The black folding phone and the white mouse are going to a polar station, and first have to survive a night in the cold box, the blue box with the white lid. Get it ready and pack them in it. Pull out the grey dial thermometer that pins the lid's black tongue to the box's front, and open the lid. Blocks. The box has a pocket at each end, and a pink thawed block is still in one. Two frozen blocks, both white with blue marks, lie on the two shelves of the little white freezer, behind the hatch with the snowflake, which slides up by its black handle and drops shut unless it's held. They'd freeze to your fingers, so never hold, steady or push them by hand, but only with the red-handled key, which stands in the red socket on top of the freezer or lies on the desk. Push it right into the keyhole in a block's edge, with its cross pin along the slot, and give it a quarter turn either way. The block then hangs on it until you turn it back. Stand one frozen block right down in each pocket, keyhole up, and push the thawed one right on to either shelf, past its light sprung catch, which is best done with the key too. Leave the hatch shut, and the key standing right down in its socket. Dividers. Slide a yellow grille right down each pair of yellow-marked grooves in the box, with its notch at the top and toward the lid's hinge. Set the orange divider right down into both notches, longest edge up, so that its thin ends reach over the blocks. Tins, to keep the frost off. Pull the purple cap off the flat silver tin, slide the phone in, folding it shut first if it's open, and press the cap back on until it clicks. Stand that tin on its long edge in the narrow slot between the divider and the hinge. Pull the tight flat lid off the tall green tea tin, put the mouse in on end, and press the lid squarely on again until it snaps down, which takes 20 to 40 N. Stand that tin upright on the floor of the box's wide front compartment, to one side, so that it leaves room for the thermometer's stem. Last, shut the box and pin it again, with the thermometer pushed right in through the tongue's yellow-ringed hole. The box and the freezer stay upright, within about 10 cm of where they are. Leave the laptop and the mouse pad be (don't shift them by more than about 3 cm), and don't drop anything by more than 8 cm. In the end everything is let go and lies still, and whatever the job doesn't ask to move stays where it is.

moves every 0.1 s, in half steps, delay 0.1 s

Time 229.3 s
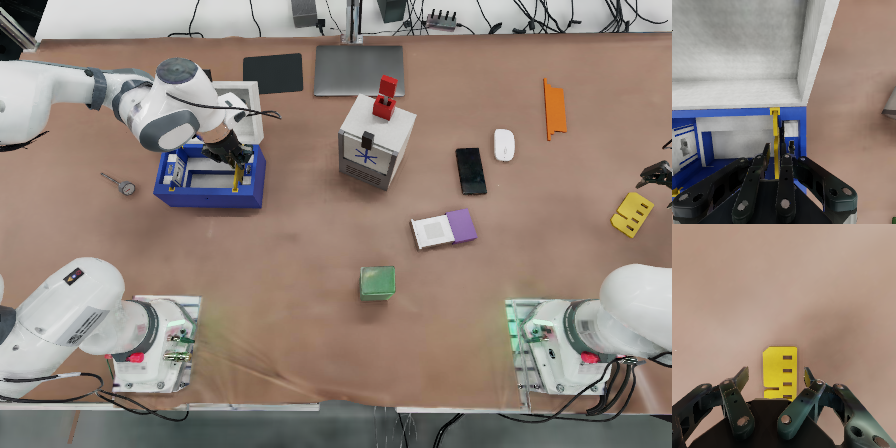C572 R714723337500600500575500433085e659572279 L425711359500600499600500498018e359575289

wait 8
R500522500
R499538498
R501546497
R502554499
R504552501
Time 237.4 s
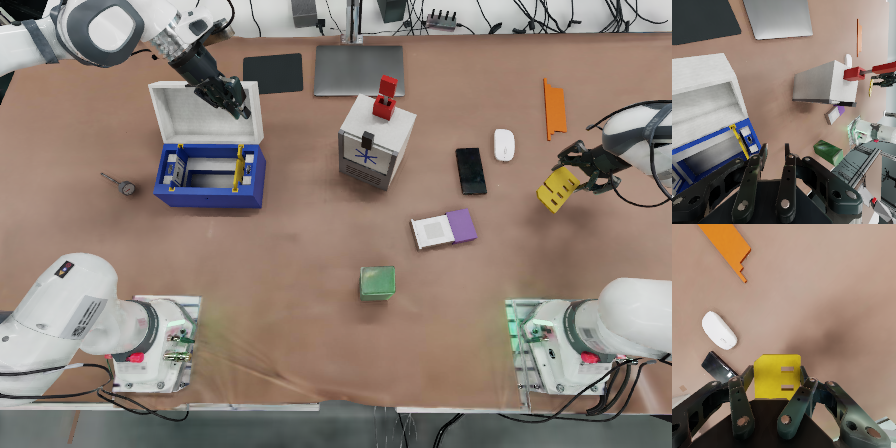C572 R646711345479598504567517428072e638564260 L440667370543588479583452472028e334589293

R407454497500504508490 L532456503488516468500
R424458498500504506490 L530464501490512474500
R421456495500502506490 L530468501490512474500
R417454494498502507490 L534472500491512471500
R408452493499502509490 L535470499491514469500
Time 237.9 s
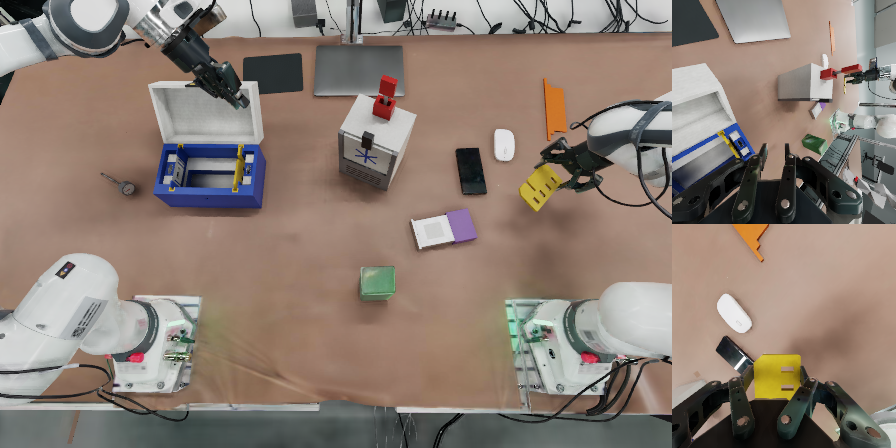C572 R632707345475597504566520428072e635564255 L442660372554580472573440468028e330596297

R423456495500504506490 L533476498492512473500
R421456495500502506490 L548506487492508481500
R418456492499502509490 L563534474492504488500
R407454491499502509490 L577558466494504494500
R422458493498502507490 L572554467496502495500
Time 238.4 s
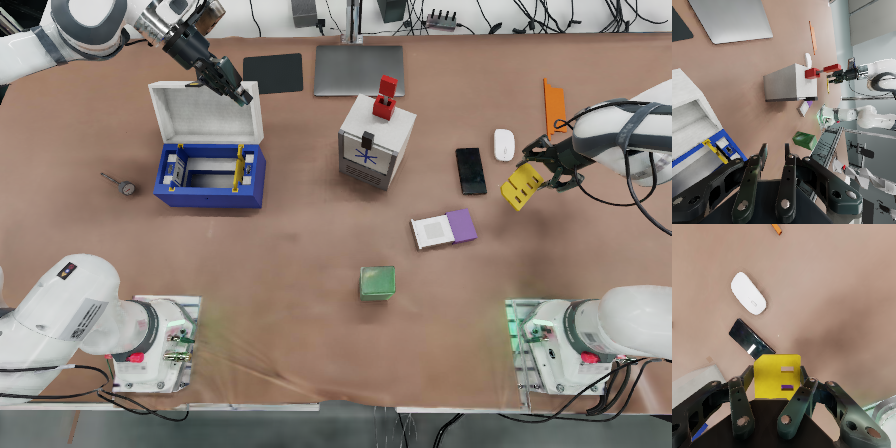C572 R617702344471596503566523428072e634564250 L446659371561572467563431466028e328602301

R420454493498502507490 L554540473
R416452493499502509490 L533524484
R405450492499502511490 L518514490
R419454496499502509490 L515512493
R415452497499502509490 L515512493
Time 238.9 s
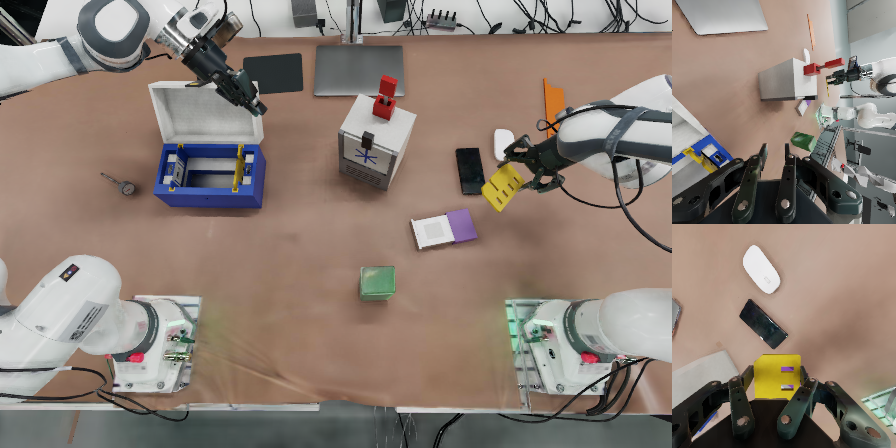C572 R603698341467594503566525429072e633564246 L452663368561571465562430465028e329603304

R411450496497502511490 L515512493
R402446495497502511490 L514512491
R417452496497502509490 L510508491
R415452495497502509490 L506504494
R410450494497502511490 L503500497
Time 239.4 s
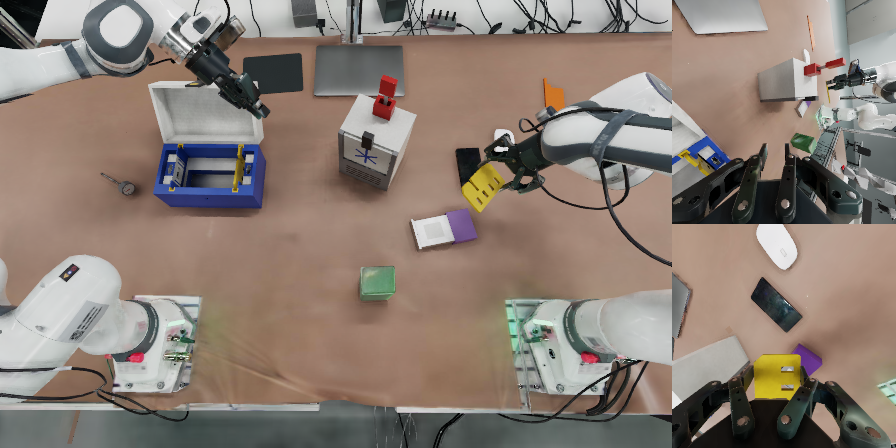C572 R589694339462592502565528429072e632564243 L453665368562571466562429466028e329603304

R400448493498500513490
R415452495497500511490
R413452496497500511490
R408452495497502511490
R398452494495502512490
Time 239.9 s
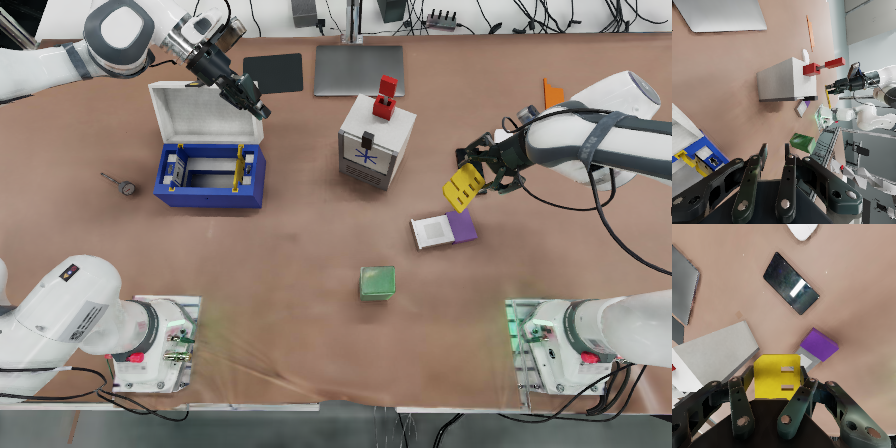C572 R575690338457590501564532430072e632564242 L454665367562570466561429466028e329603304

R411456496497502509490
R409458497497502511490
R404460500497502511490
R396460501498502513490
R409466505497502511490
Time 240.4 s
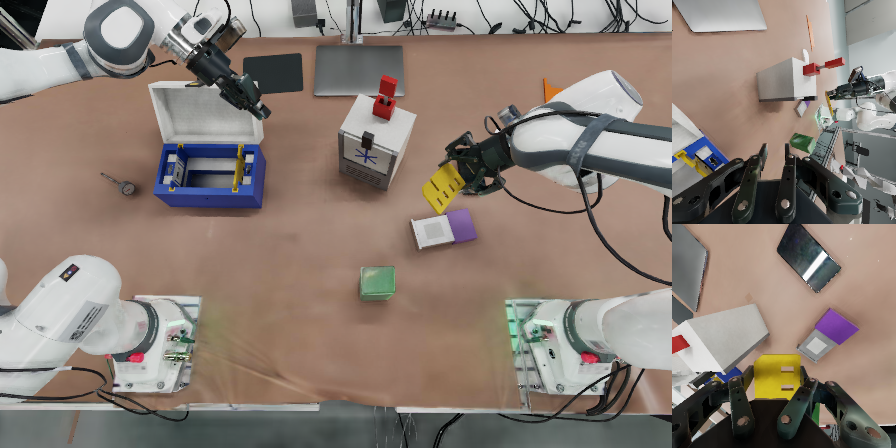C572 R560684335451587501562535430072e632564242 L454665367562570466561429466028e329603304

R404470507497502511490
R399474510497502511490
R388474512495502512490
R401478512495502510490
R398478515497502511490
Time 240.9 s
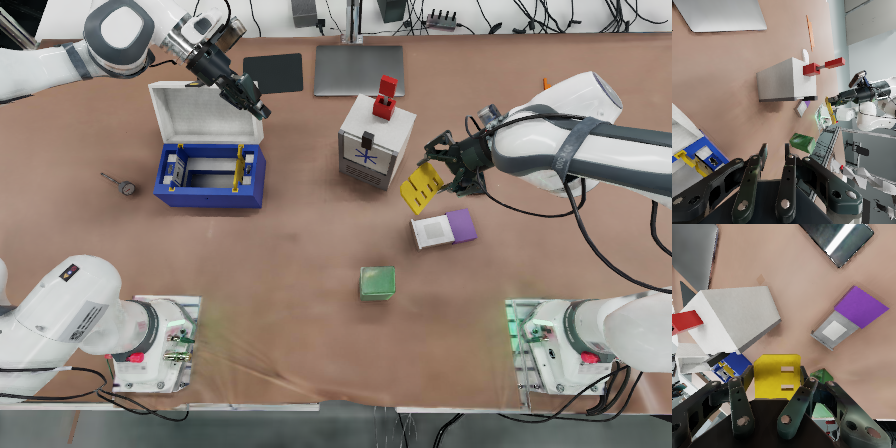C572 R546679333446584501560540431072e631564243 L454665367562570466561429466028e329603304

R392476517497502511490
R381474516498502513490
R398478515497502511490
R395480518499502511490
R391480521500502513490
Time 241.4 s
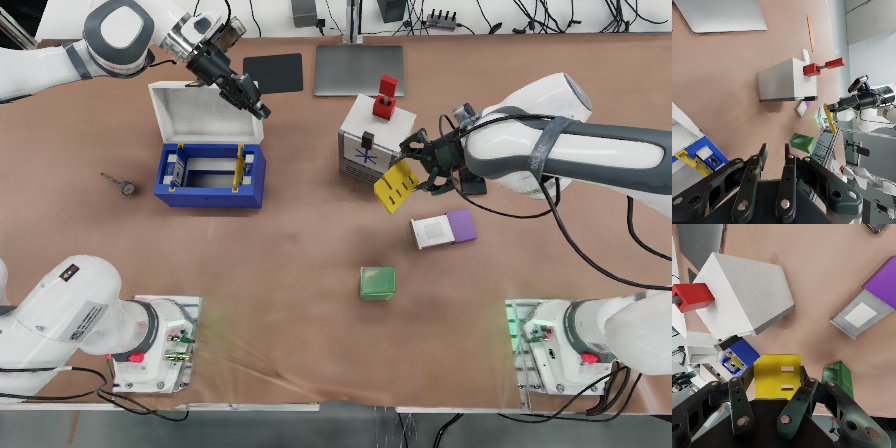C572 R531677333442581502559544432072e628564249 L454665367562570466562429466028e329603304

R379476523500502513490
R396480522499502511490
R391482527502502512490
R389484532504502511490
R379482535504502511490
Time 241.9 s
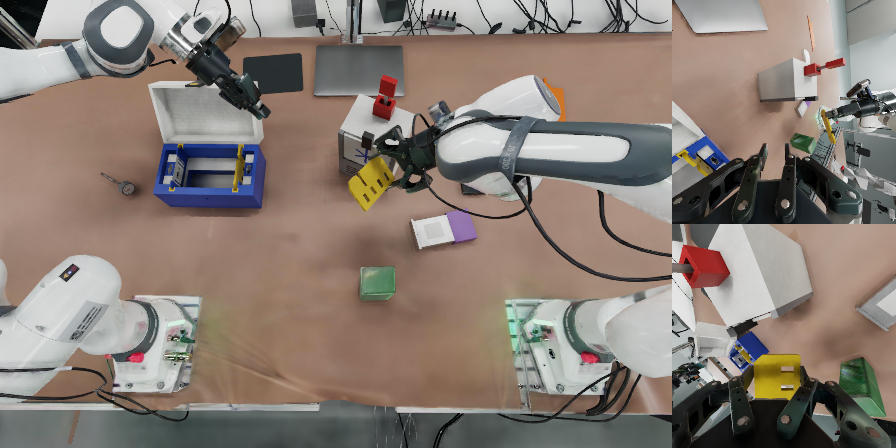C572 R517674335438578505557549434072e624565257 L453665367562571466562429466028e330603304

R394484531503500510490
R393488539505500509490
R393492548509500508490
R386494556513498507490
R400496548510498505490
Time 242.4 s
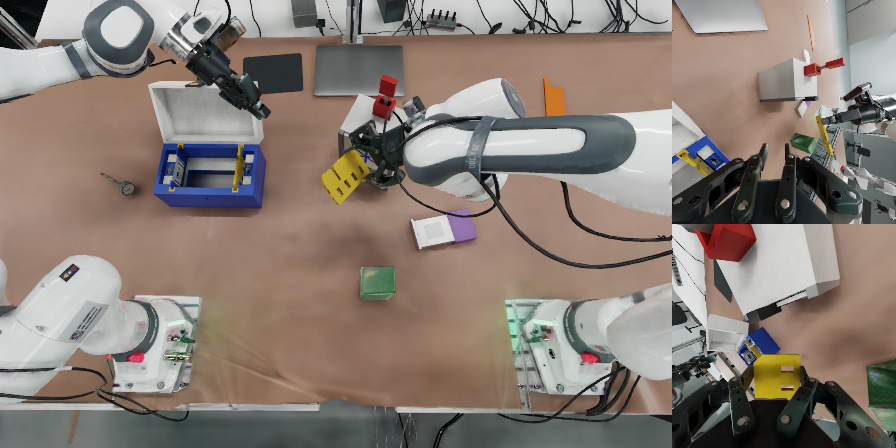C572 R502673339435575510555555437072e619568267 L453665367562571466562429466028e330603304

R400500556511498503490
R401502566515498502490
R398504576519498500490
R411504565515500502490
R413510571517498501490
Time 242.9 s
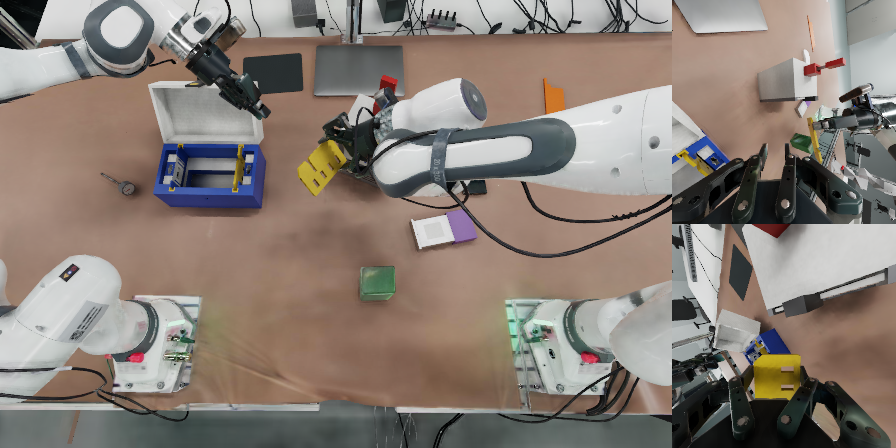C572 R489674347435574517556561445072e611573277 L453665367562571466562429466028e330603304

R416512580520498498490
R415512589524498497490
R424510578520498498490
R428512571518498498490
R437510566518496498490
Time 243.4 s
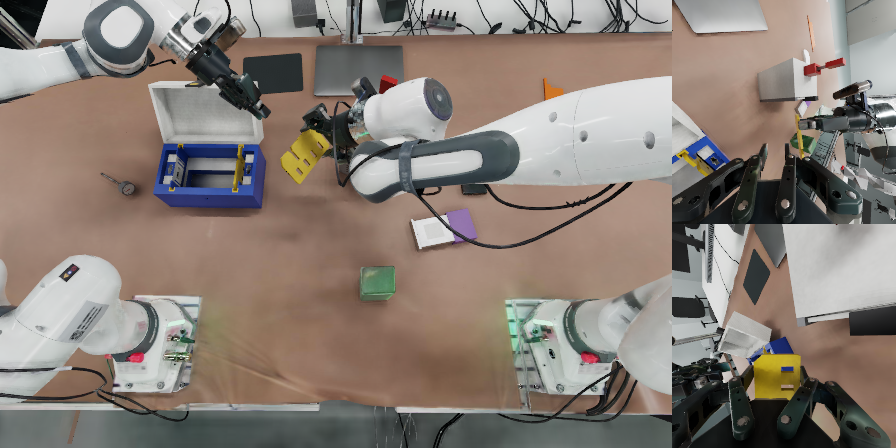C572 R479677357437573525559566454072e601580283 L453665367562571466562429466028e330603304

R444508563516498497490
R451506557514498498490
R455504552512498498490
R459502544512500498490
R462502541510500499490
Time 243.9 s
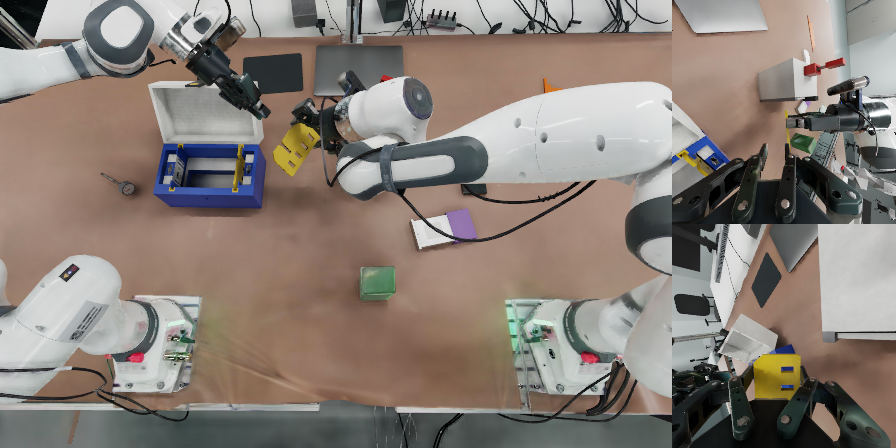C572 R473679365438573529562568461072e595585285 L453665367562571466562429466028e330603304

R463502537510500499490
R464502534508500500490
R467502535508500500490
R470502532508500500490
R473500529506500500490
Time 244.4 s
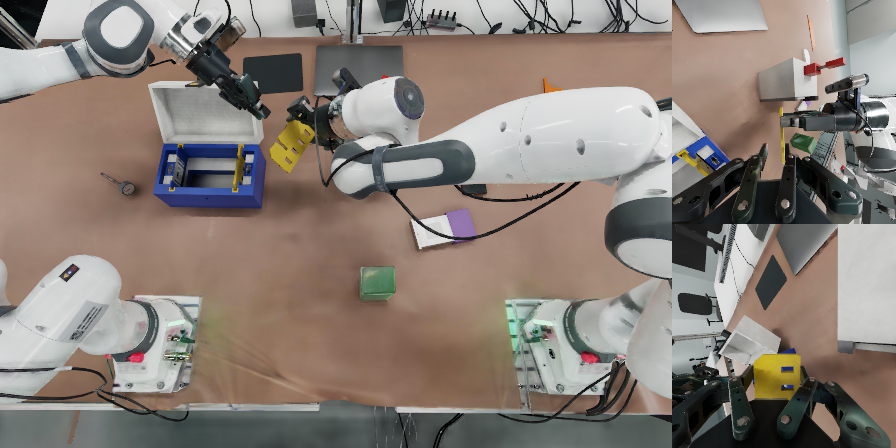C572 R471680368438572531563569464072e592587286 L453665367562571466562429466028e330603304

R476500524
R477498520
R479498519
R479496519
R482498516
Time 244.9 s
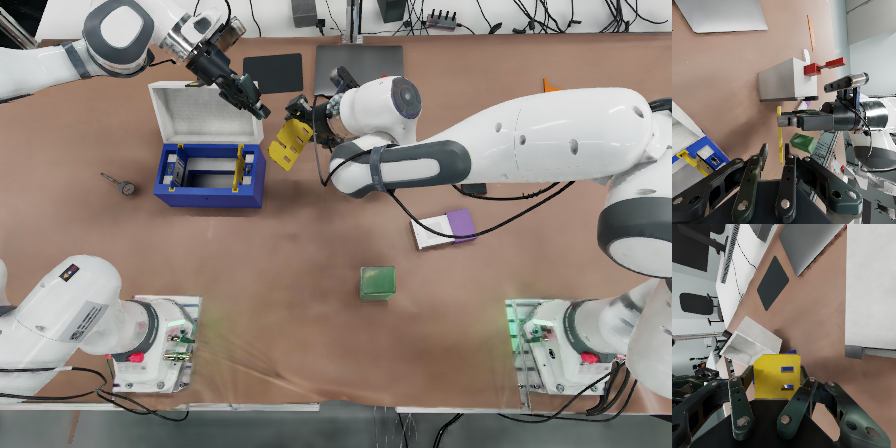C572 R470680369438572532563570465072e591588286 L453665367562571466562429466028e330603304

R486502510
R492502507
hold
hold
R503498497
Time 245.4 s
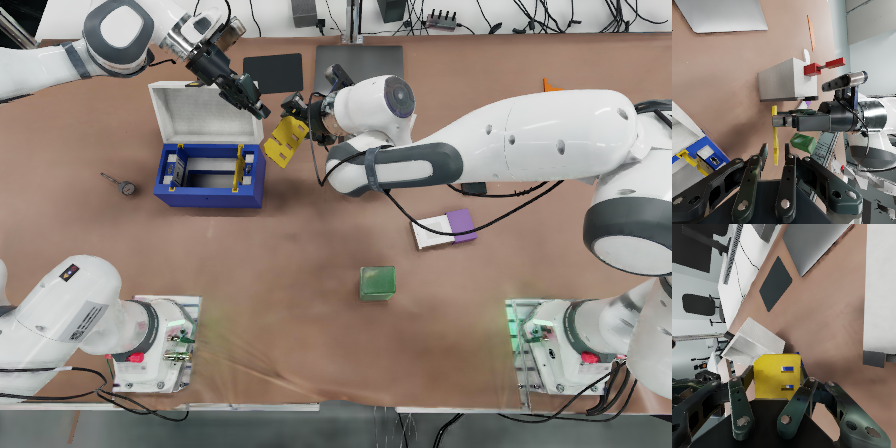C572 R467680371438571534562570466072e589591287 L453665367562571466562429466028e330603304

R503498497
R505498496
R505498496
R505498496
R505498496
R505498496
R505498496
R505498496 L509514495
R505498496 L517526493
R505498496 L519530492
R505498496 L524534490
R505498496 L524532490
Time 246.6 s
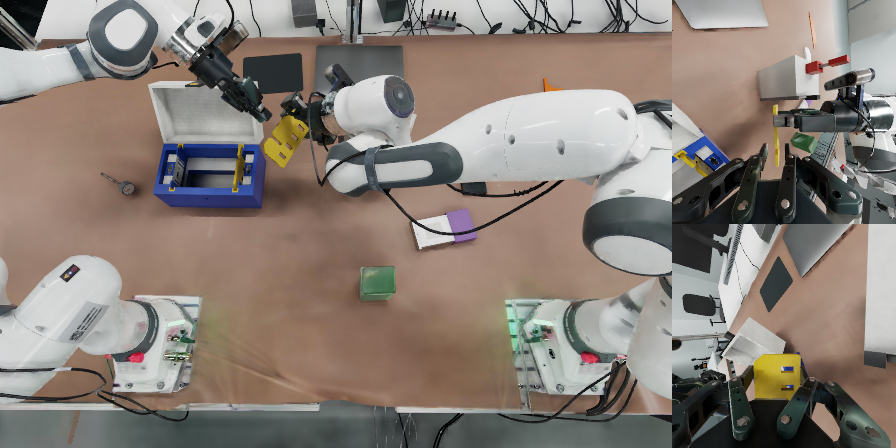C572 R467680371438571534562570466072e589591287 L454667367561571465562429466028e330603305

R505500496 L524530490
R505500496 L520528490
R503500497 L520526492
L519524492
L520522492
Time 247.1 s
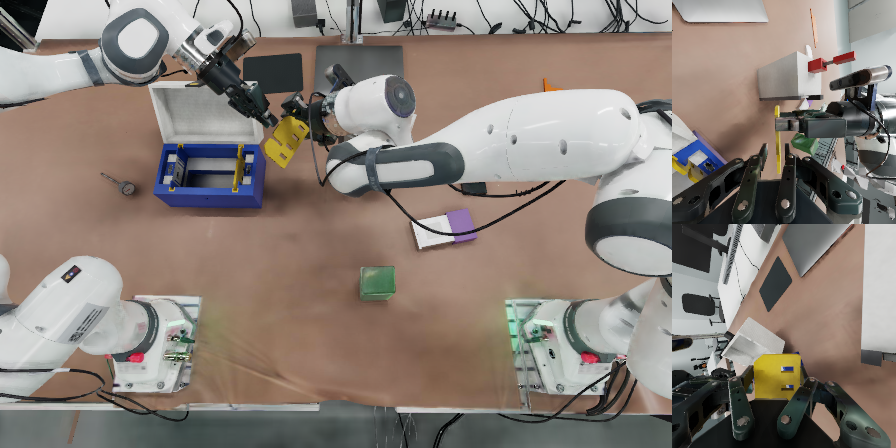C572 R468680371438571533563570466072e589590287 L457671365561570464562429467028e332604306

L520522492
L517518493
L513514494
L510512497
L508510498
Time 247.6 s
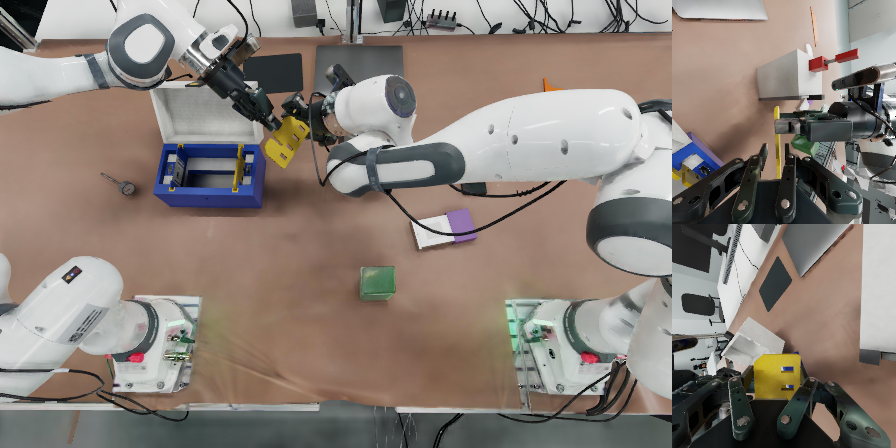C572 R468680371438571533563570466072e590590287 L459673365561570464562429467028e332604307

L508510498
L508510498
L505510496
L501508497
L499504498
hold
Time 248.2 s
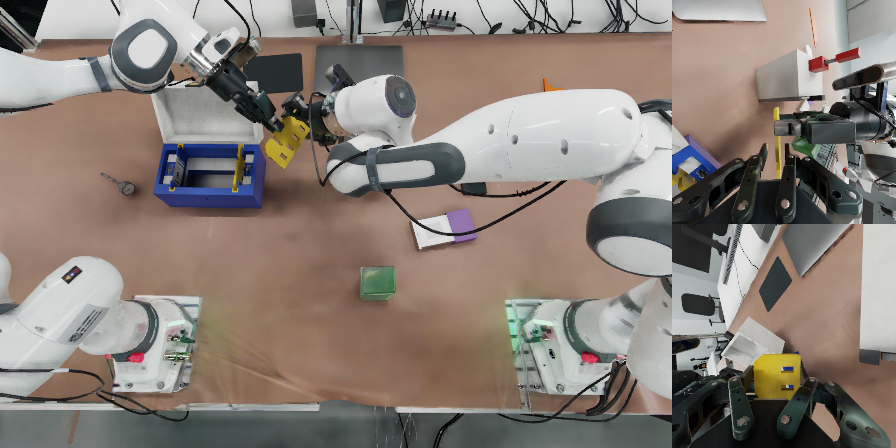C572 R468680371438571533563570466072e590590287 L460674364562571465562429466028e332604307

L496500501
L496498501
L496498501
hold
hold
